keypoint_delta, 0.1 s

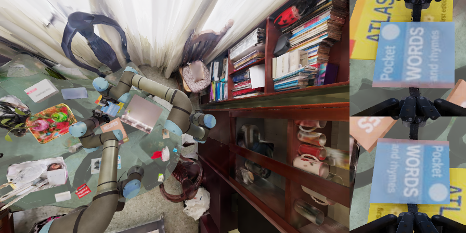R -303 959 92, -11 97 -23, -90 0 44, 0. L -362 961 -26, 11 97 23, 91 0 -42, 0. Camera 996, 23 97 -4, 97 -23 0

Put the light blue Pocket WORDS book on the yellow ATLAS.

R501500507501499498493499502 L502499513504500498496500502
